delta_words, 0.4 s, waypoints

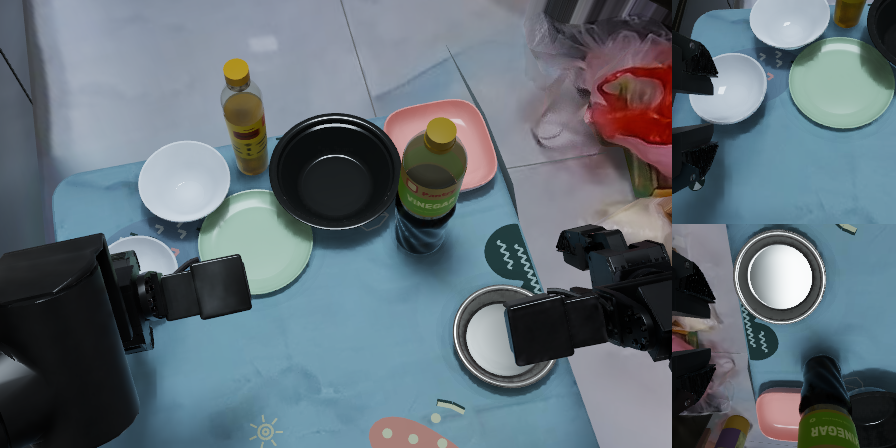R 245 790 309, -9 88 46, -20 -47 86, 28. L -214 829 296, -9 93 37, 20 38 -90, 27. Camera 921, 0 91 42, 100 0 0

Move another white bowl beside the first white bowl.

R right 0 open 1 L left 4 near 7 tipnear 1 ccw 1 open 1
